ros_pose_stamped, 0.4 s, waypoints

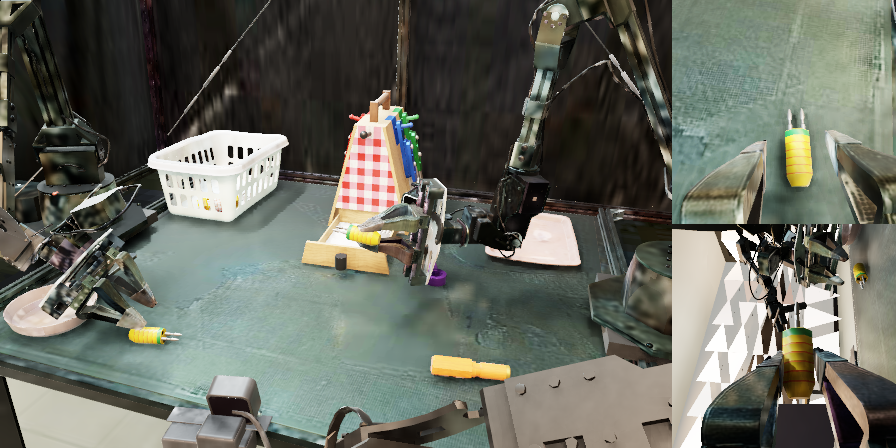R -63 -71 117, -53 85 9, 0 10 -99, 19. L -227 181 46, 19 -78 -60, -97 -24 1, 39. Camera -727 -251 432, 87 29 -40, 32 -95 0
right_pose: {position: {x: -0.0634, y: -0.0712, z: 0.1175}, orientation: {x: -0.643, y: -0.203, z: 0.184, w: 0.715}}
right_gripper: {position: 0.0193}
left_pose: {position: {x: -0.2269, y: 0.1809, z: 0.0464}, orientation: {x: 0.706, y: -0.549, z: 0.351, w: 0.277}}
left_gripper: {position: 0.0389}

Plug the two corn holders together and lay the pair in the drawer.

right_pose: {position: {x: -0.0632, y: -0.0710, z: 0.1173}, orientation: {x: -0.644, y: -0.203, z: 0.184, w: 0.715}}
right_gripper: {position: 0.0000}
left_pose: {position: {x: -0.2295, y: 0.1812, z: 0.0144}, orientation: {x: 0.702, y: -0.549, z: 0.352, w: 0.285}}
left_gripper: {position: 0.0381}
